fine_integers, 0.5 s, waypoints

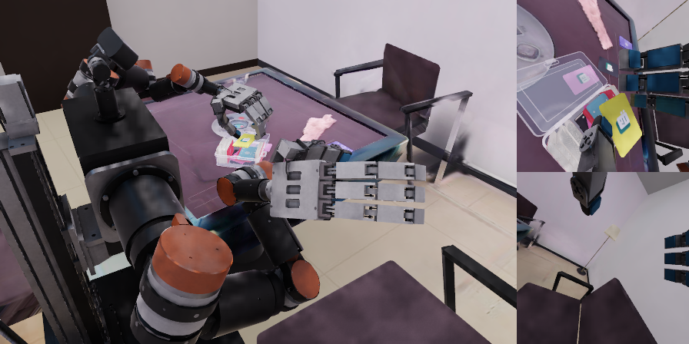R 369 -449 351, 93 1 -36, 0 100 2, 140, tips -102 -34 150, -163 -199 128, -134 -217 126, -105 -236 123. L 450 185 98, 26 -10 -96, 69 -67 26, 23, tips -100 62 138, -107 127 140, -58 106 115, -31 117 105. Camera -92 -880 768, 40 72 -57, 88 -48 0
36875,-44946,35068,96,19358,166,14033,-10160,-3379,14957,-16272,-19896,12801,-13369,-21749,12572,-10470,-23592,12330,44995,18457,9825,26911,11619,2925,2330,-9960,6243,13766,-10655,12711,14007,-5833,10578,11529,-3077,11662,10474

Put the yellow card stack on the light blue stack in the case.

36875,-44946,35068,96,19358,166,14039,-10160,-3379,14957,-16286,-19914,12788,-13383,-21768,12559,-10526,-23673,12274,45462,18684,9650,26897,11649,2887,2132,-9994,6210,13784,-10643,12692,14001,-5837,10585,11534,-3052,11612,10412
